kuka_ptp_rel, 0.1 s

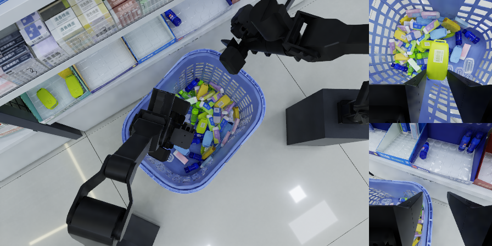R joints -24 88 42 0 8 8, 341 -190 374, 66 24 -71, 36 -93 1, 40. L joints 7 128 63 -11 15 97, 231 47 201, -4 -35 -94, -54 79 -28, 31. Camera 121 85 1058, 13 -8 -99, -53 -85 0

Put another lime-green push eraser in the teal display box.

R: PTP_REL {A1 0.92, A2 1.70, A3 0.82, A4 -0.85, A5 -0.54, A6 -0.64}
R: GRIP(40.2)
L: PTP_REL {A1 1.70, A2 -3.54, A3 -2.38, A4 1.71, A5 -0.88, A6 -5.30}
L: GRIP(26.4)
